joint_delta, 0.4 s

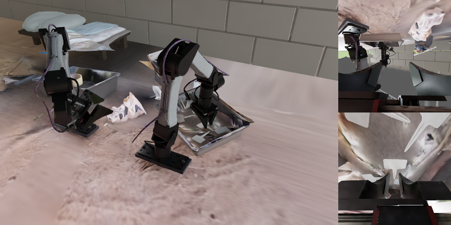R joints -12 99 56 -44 -7 -78, 281 -303 48, 9 11 -99, 91 -40 4, 28. L joints -136 77 49 -82 -44 68, 2 35 197, 65 -34 -68, 51 86 6, 87. Camera -699 -635 790, 73 39 -56, 47 -88 -1

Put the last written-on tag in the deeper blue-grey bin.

R501509492516501501501
